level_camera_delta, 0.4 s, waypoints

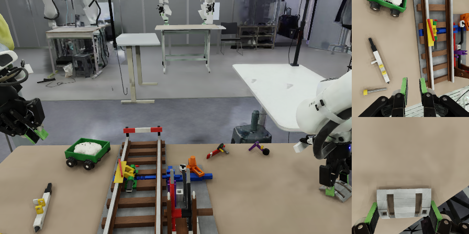R 494 549 625, 15 96 -21, 82 0 57, 76. L -345 317 561, 41 89 19, 91 -41 -2, 20. Camera 557, 0 43 90, 100 1 0

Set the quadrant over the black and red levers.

R499490499500500500459 L500500500500500500500
